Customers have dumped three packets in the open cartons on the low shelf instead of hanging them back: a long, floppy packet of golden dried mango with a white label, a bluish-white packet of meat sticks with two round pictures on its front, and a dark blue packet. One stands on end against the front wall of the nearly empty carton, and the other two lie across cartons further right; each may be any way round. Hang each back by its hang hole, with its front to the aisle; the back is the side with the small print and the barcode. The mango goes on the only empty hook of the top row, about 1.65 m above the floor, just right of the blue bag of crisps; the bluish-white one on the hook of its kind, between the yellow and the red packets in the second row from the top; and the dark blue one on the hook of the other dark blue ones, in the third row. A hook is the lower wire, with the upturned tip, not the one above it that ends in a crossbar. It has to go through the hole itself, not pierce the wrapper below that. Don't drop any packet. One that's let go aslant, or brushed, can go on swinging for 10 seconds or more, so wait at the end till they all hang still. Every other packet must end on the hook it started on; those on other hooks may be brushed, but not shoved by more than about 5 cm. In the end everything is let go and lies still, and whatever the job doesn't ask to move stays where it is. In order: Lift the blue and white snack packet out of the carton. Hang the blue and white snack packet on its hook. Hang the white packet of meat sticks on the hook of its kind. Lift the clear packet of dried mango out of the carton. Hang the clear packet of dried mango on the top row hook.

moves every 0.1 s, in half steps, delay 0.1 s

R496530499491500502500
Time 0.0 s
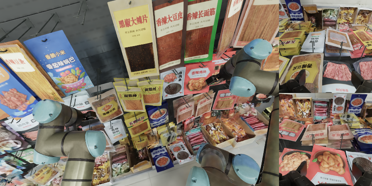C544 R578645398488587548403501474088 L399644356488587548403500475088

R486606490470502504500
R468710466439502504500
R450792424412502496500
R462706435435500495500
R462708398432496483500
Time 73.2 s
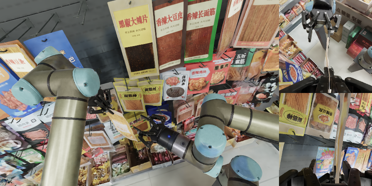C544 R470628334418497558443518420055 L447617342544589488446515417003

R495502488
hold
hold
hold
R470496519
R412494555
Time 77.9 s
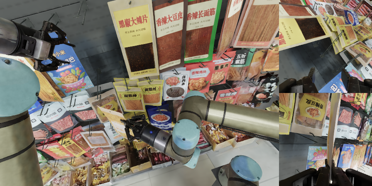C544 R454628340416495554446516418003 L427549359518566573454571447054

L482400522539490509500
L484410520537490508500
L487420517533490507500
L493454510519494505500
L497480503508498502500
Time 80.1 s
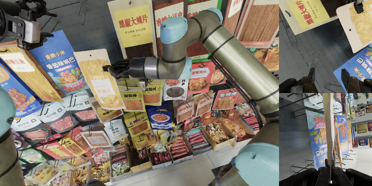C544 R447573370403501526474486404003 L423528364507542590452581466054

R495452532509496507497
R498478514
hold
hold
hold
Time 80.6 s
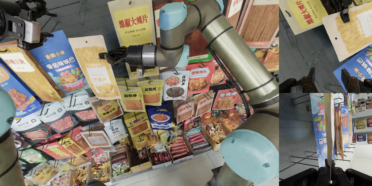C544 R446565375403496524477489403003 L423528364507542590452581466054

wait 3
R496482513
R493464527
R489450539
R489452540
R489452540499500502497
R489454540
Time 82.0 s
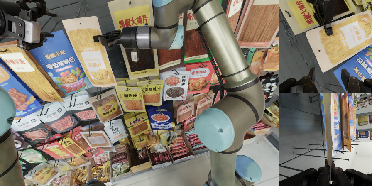C544 R443552385403496524477489403003 L423528364507542590452581466054

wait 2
R500500506
R501500511
R500502516
R499506518
R497508518502502501497
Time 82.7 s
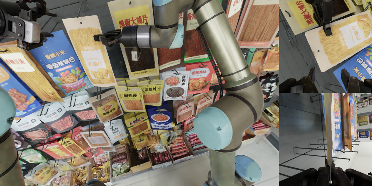C544 R443552387403495524477489403003 L423528364507542590452581466054

R497508518
R496510515
R497506512502500499497
R496508513
R496508513505502497497
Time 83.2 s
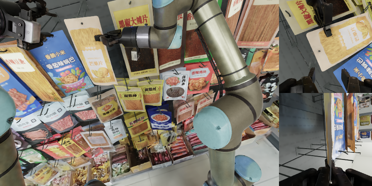C544 R443553390403495524476491403003 L423528364507542590452581466054

R497506512
R497506512504502499497
R497506510
R498506508504500499497
R500502506
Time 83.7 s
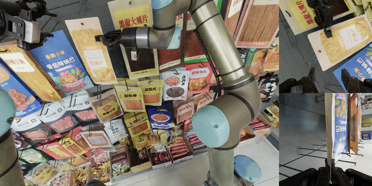C544 R442554392403495525475493403003 L423528364507542590452581466054

R498502506504502499497
R498504508
R498504508502502499497
R498502506
R498500506504500499497
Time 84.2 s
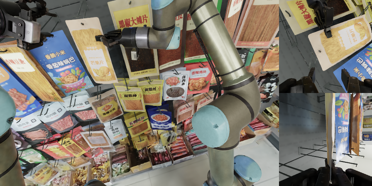C544 R442554393404495526474496403003 L423528364507542590452581466054

R498502508
R498502508504502499497
R500502506
R498504508503502497497
R498502508
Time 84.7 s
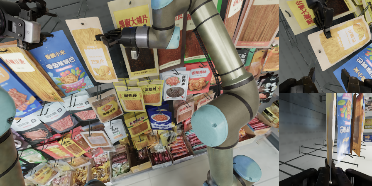C544 R442554394404495527473498404003 L423528364507542590452581466054

R498502506
R499502504
R499504502
hold
hold
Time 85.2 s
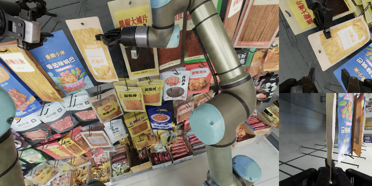C544 R442554395404496527473499404003 L423528364507542590452581466054

hold
hold
R500498500502500501525
R500498500502500501525
R500500500502500501525
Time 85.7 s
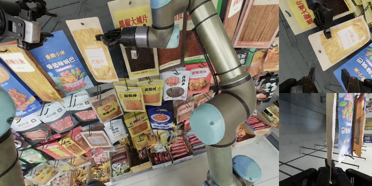C544 R442554395404495527473500404010 L423528364507542590452581466054

R500502500500500500512
hold
hold
R529498506
R586498511
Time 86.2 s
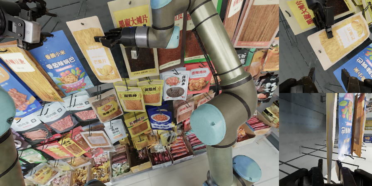C544 R442554395404495527473500404028 L423528364507542590452581466054

R611500510
R574500502
R521502500
R498502501
hold
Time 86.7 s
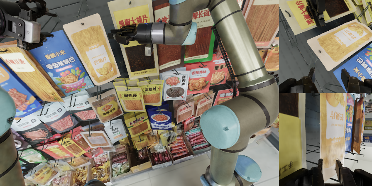C544 R457554396404495527473500404028 L423528364507542590452581466054

hold
hold
R506490485
R513478468
R519466453500500500526
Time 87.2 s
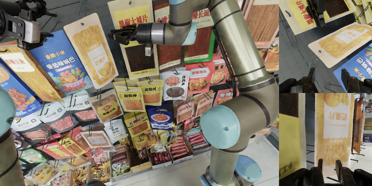C544 R457554395404495527473500404028 L423528364507542590452581466054

R520462450500500500526
R520462451500500500525
R518464451500500500512
R513476468
R507488483
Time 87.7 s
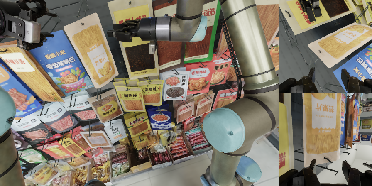C544 R461546385404496527473500404054 L423528364507542590452581466054

R501496496
R501498498
hold
hold
hold
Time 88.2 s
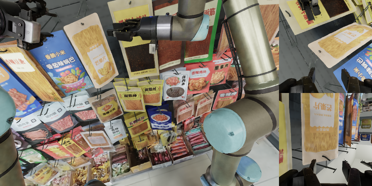C544 R461546384404496527473500404054 L423528364508542590452581466054

hold
hold
hold
hold
hold
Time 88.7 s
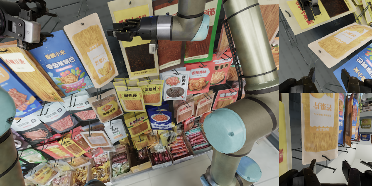C544 R461546384404495527473500404054 L423528364508542590452581466054

hold
hold
hold
hold
hold
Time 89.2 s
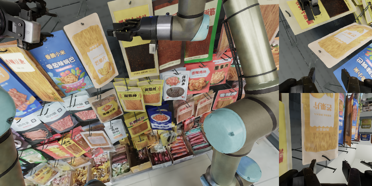C544 R461546384404495527473500404054 L423528364508542590452581466054

hold
hold
hold
hold
hold
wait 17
done
